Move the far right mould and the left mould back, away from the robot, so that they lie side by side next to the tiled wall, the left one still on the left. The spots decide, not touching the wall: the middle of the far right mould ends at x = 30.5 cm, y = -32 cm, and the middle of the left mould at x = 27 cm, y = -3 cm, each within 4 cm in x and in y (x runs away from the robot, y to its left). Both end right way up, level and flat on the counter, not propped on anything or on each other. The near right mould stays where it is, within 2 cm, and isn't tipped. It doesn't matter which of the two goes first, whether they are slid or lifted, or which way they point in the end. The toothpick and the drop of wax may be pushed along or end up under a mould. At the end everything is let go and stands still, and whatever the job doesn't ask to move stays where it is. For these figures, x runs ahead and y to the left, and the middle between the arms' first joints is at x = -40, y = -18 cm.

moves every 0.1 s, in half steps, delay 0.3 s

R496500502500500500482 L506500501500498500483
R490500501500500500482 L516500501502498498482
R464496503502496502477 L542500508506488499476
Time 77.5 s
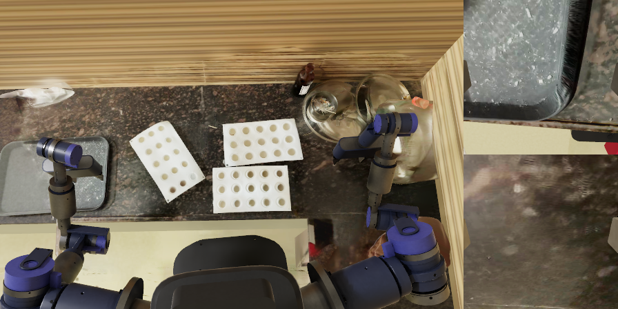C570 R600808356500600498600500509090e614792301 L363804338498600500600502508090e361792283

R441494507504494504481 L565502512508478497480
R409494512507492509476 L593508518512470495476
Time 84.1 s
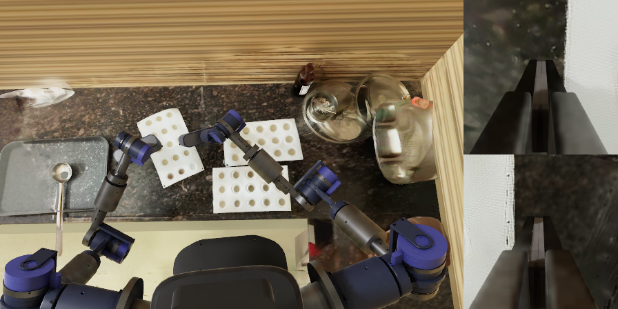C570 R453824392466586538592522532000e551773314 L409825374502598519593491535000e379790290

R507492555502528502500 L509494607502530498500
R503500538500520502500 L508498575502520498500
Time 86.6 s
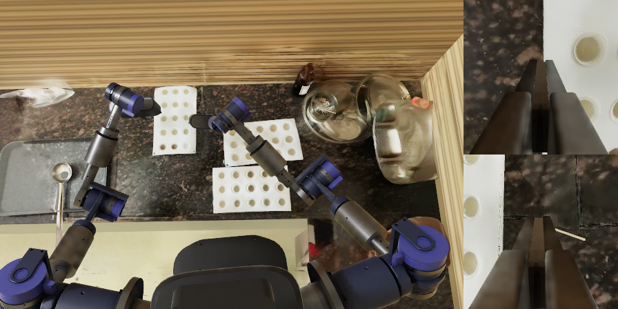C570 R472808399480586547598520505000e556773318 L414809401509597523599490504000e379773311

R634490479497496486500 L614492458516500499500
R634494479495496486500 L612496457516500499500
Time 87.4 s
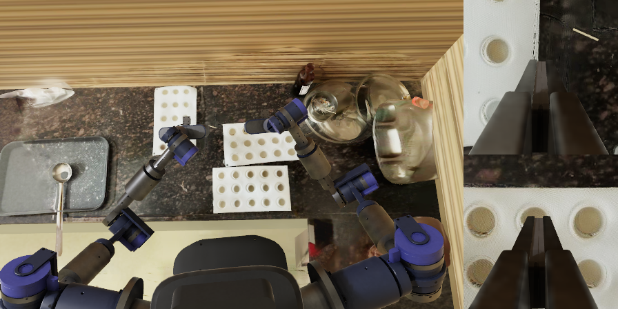C570 R525805391496591541599499511000e586784318 L459807385510589544599488502000e400783297

R614518482497498486500 L550508480508500501500
R596516484497498488500 L529504486
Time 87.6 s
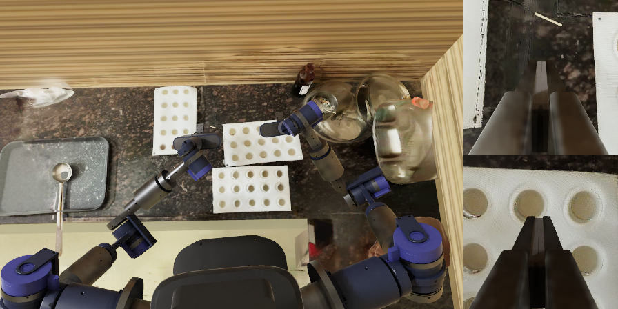C570 R540807388501592539599493513000e596785317 L471809380511586549599486502000e403784294

R561510489497498494500 L512502495e484488523
R535506495 Le471486532
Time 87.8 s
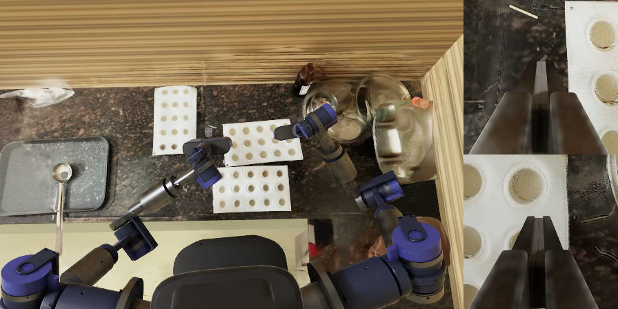C570 R556809386507592538598487515000e607787314 L479810377511584553599486501000e406784293

R516504497 L496498504
R506502499
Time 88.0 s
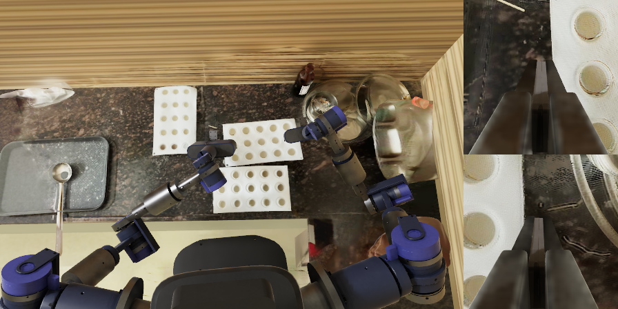C570 R564810384510593536597484515000e613787313 L481812375511584552599486501000e405783294

hold
Le491494511
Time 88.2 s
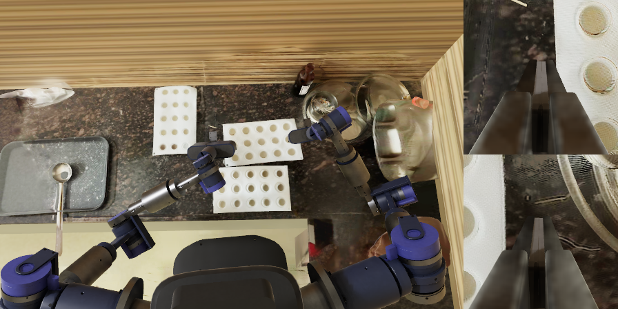C570 R565811384509593536597484516000e615787312 L479812376510584553599487502000e403783296

Le489494511
hold
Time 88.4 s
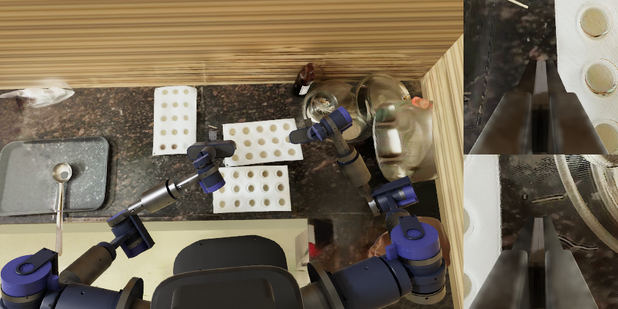C570 R565811384509593536597484516000e615787312 L479812376510584553599487502000e403782296

hold
hold
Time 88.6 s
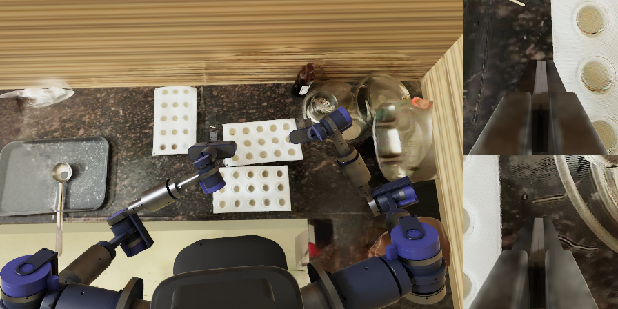C570 R565811384509593536597484516000e615787312 L480812376511584553599487501000e403782297

hold
R498508502 L502508500
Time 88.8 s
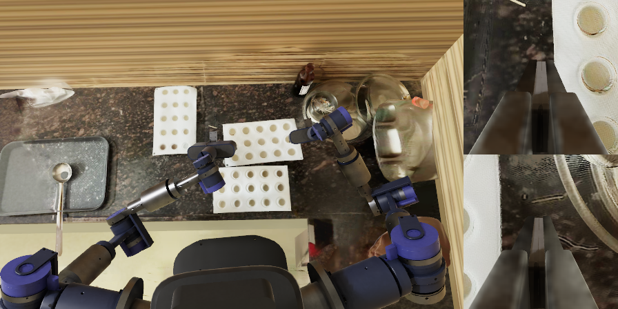C570 R565811384509593536597484516000e615787312 L480812376511584553599487501000e403782297

R500514502 L502516500
R500532502 L502540500
R500550502 L502562500e476506498
R500548500 L500560500e474504502
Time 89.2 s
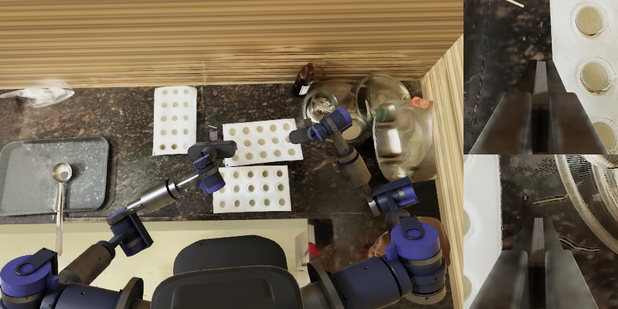C570 R565812384509593536598484516000e615787311 L481812377511584553599486501000e402782297

R500542500 L498550502
R494524497 L504528500
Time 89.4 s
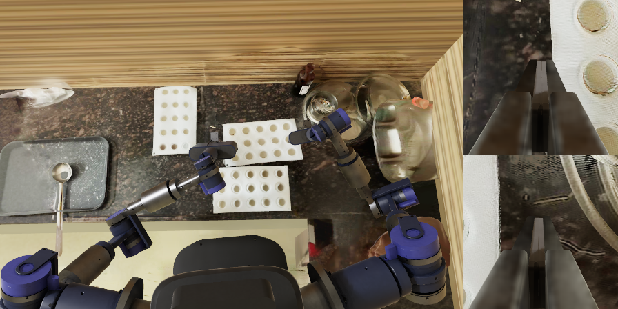C570 R565817385509593536597484516000e616788309 L481818377511584554599486501000e401783296

R488508497 L512510499
R480502498 L522502502
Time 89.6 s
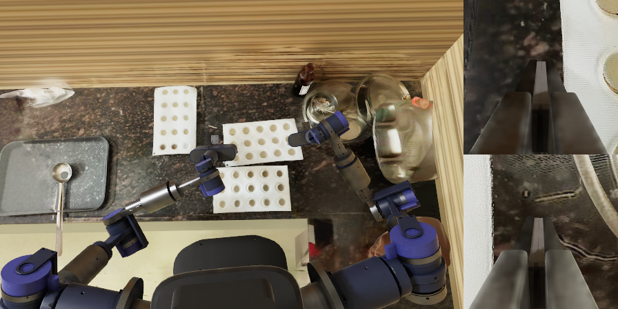C570 R565821385509593536597484516000e617789308 L481823377511584553599486501000e399783296

R472500498 L528500502e510482521
R478498498 L520498502e502482522
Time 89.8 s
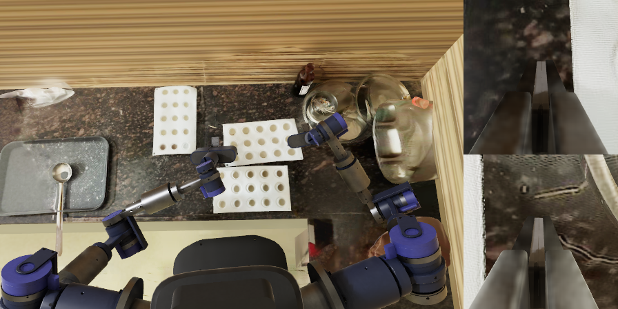C570 R565823384510593536597484516000e616790307 L481826376511584553599487501000e400783296

R488500499 L512498503
R490494503 L507492507
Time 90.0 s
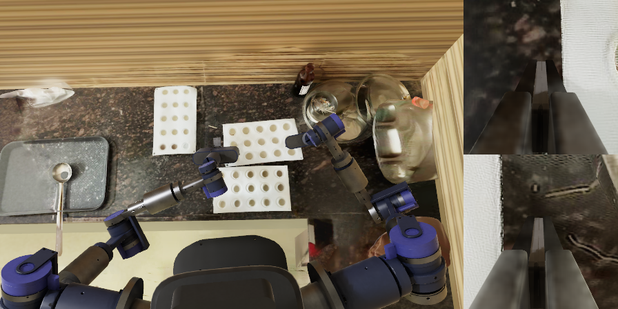C570 R563823384510593536597483515000e615790307 L484827377510584553599487503000e400782297

R491488509 L503486510
R491486511 L501484510
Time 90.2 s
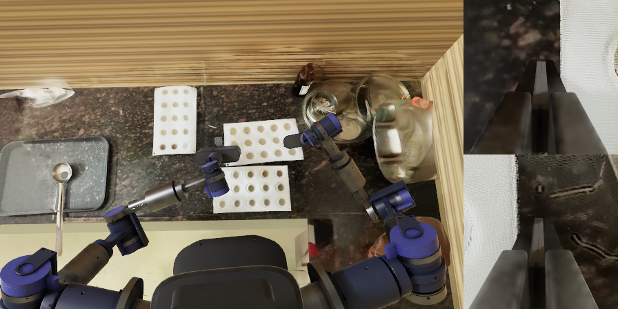C570 R563823384511593536598483514000e614790307 L484827377509584553599488503000e401781299

R489484509 L503484510e488484525
R492490505 L505490506e488486521
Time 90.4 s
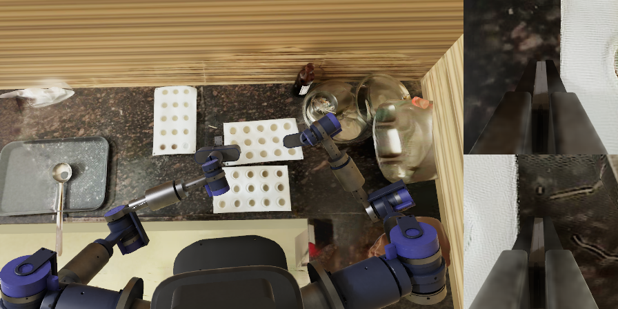C570 R562822385511593536598483514000e613790308 L483826379508585553599488504000e401780299

R494498501 L504494502
R494500499 L506498499
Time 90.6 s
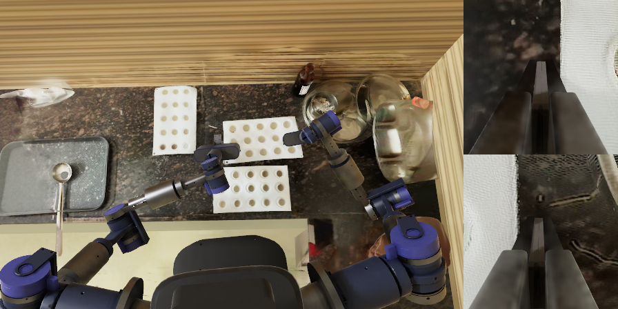C570 R562821386511593536598483514000e612789309 L483825379508585553599488504000e401780300

R494500499 L506498501
R496500500 L506498501
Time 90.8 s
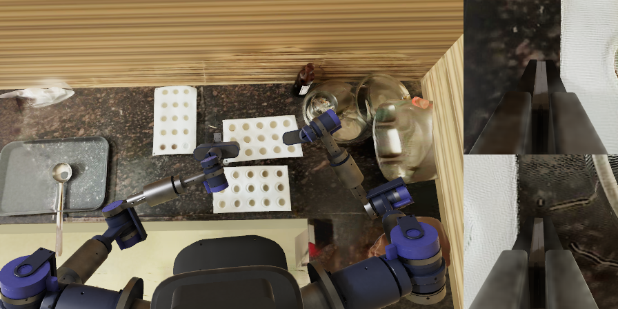C570 R562820386511593536598483514000e612789310 L483824380508584553599488504000e400778302

R496500500 L508498499
R494500499 L508498499
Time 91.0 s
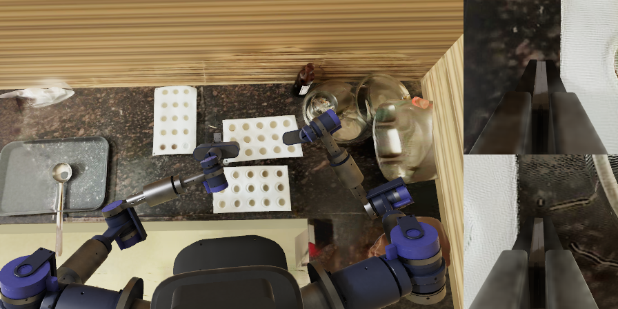C570 R562821386511593536598483514000e612789310 L483824380508585553599488504000e400778302

R494498499 L506498499
R494498505 L506496503
R493500507 L505498508
R486500525500500500500 L498498528
R478498544 L490496545502504498500
R468496566 L482496571e481472534
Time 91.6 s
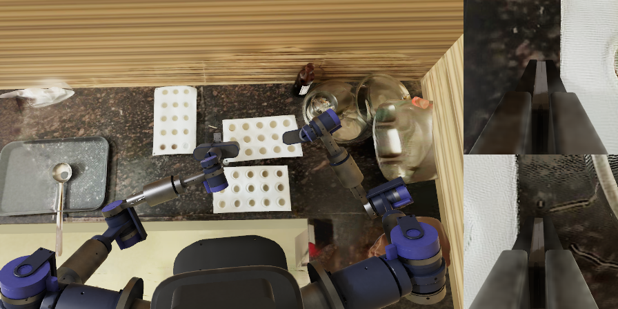C570 R561821387511593536598483514000e611788311 L482824381508585553599488504000e399778303

R463498581502502500500 L474498590500504500500e484464543
R460496591 L471494600
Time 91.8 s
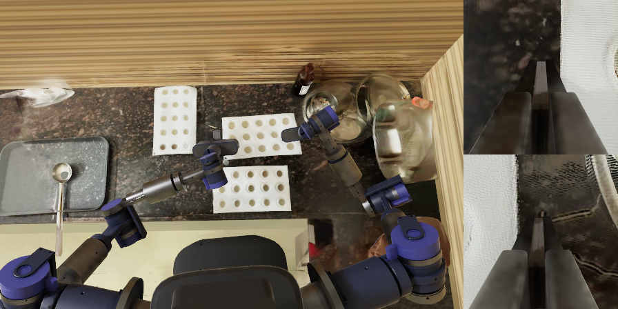C570 R560821390512593535598482513000e610788313 L481824384509584553599488503000e399777304

R460496593500502502500 L471494600500504498500
R463494583 L476494590
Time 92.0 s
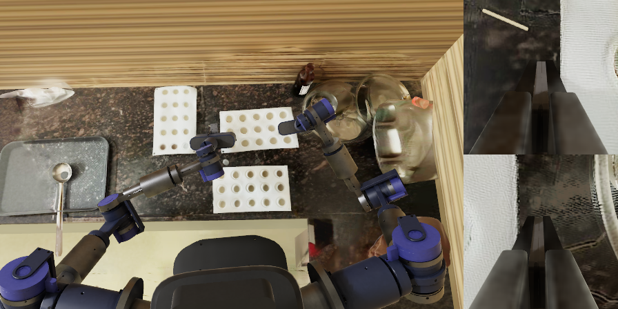C570 R557821400513593535598482512000e604784318 L477825395509584553599488501000e397773309

R465494575 L479494582502504498500
R475500552502502500500 L487500557
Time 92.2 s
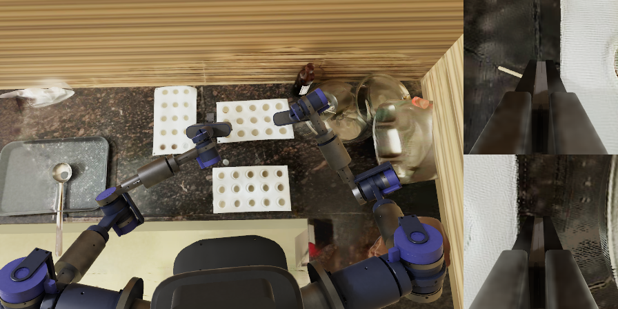C570 R553821410513593535598482511000e599780323 L474825406510585552599488500000e397769313

R481504533 L493506534
R489512515 L501510514
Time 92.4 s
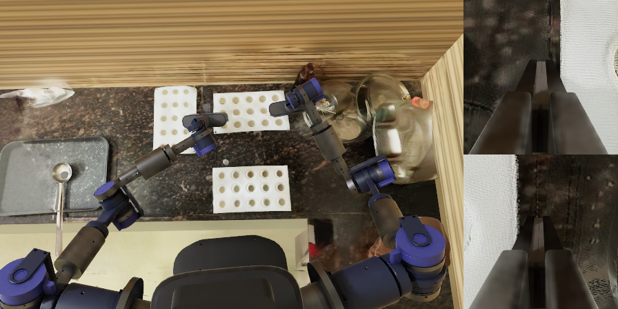C570 R551821417513593535598483511000e595777327 L471825413511584552599488499000e397766315

R494512505 L506510504
R498508500 L502506502
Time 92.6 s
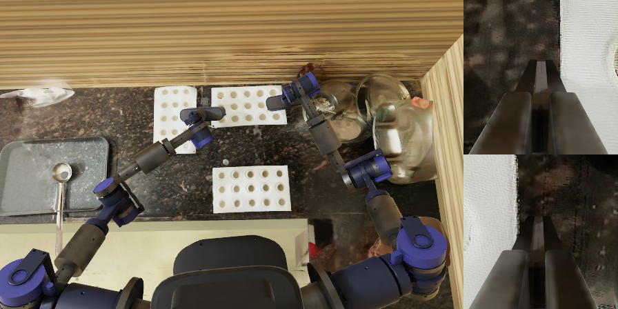C570 R548822422513593535598482510000e591775330 L469826419511584553599488499000e397764317

R502502500e493506491 L498502500
R512500501e501508492 L488498499
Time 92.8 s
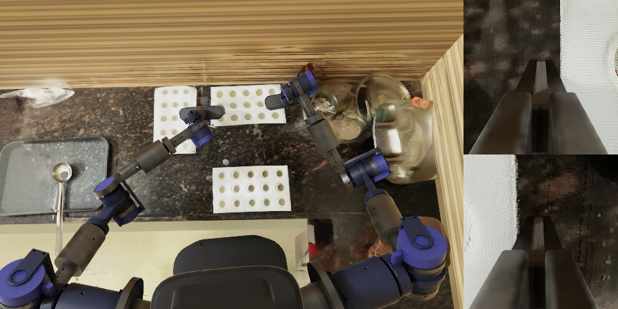C570 R548823423513593536598482510000e591774330 L469826419511584553599488499000e398764317

R522500500 L476498498
R518500500 L482500498
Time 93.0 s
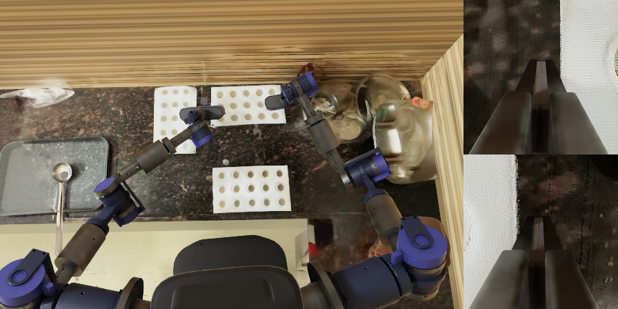C570 R548823423513592536598482510000e590775329 L469827419512584553599487498000e397764317

R506500501 L492502501
hold
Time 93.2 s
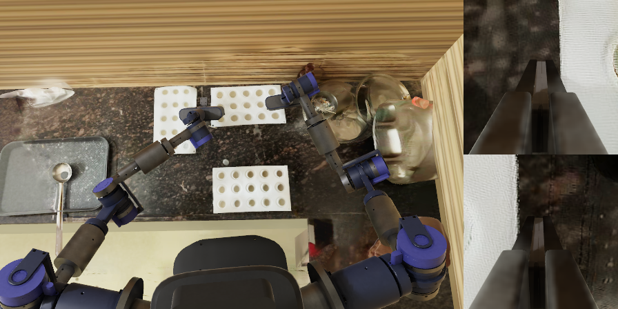C570 R548823423511592536598483512000e591775329 L469826419513584553599487497000e395764317

hold
hold
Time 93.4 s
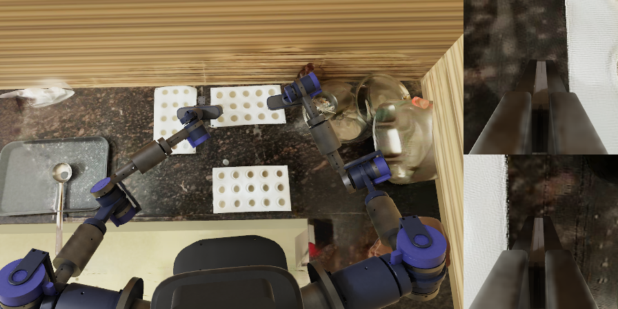C570 R549823423512592536598483511000e591776329 L467825420513583554599487497000e394765317

hold
R500490496 L499486492
R499480492 L495474484
R496458482 L491448465
R492438473 L486426449
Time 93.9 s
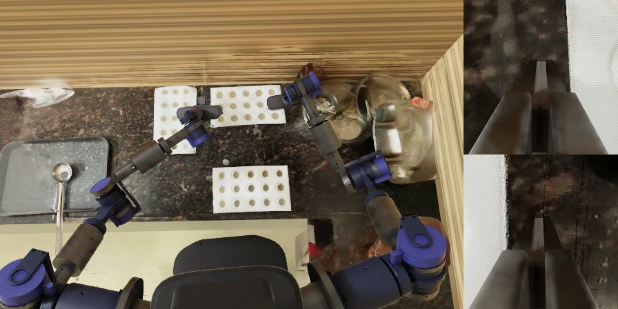C570 R549822423512592536598483511000e592776329 L468824419513583554599487496000e394765317

R495442461500500500518 L481432442500500500518
R500450450500500500518 L475444438500500500518
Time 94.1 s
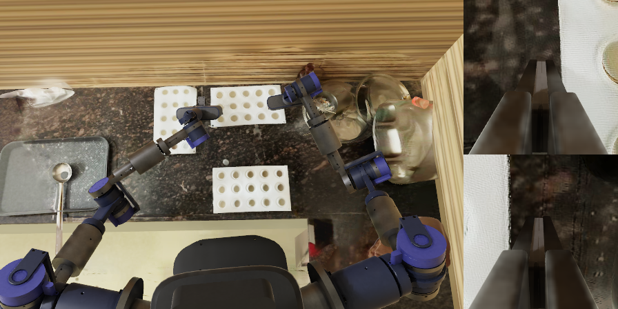C570 R549818420512593536598483512000e592775329 L467819415514584553599486496000e391765317

R503454440500500500530 L472454429500500500531
R506462428500500500524 L470462425500500500524
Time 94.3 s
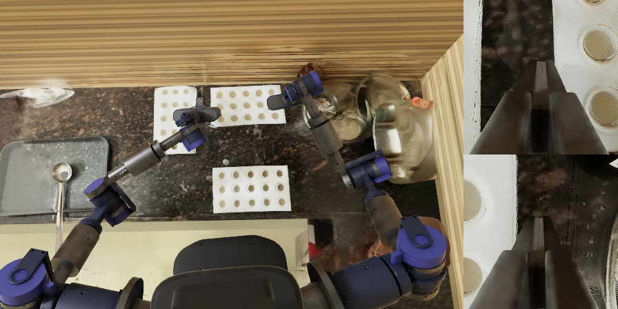C570 R548811417512592536598483512011e592775329 L465811408514584553599486496011e387767316

R506468434500500500531 L472470433500500500531
R505470442500500500524 L475472442500500500524e486524477
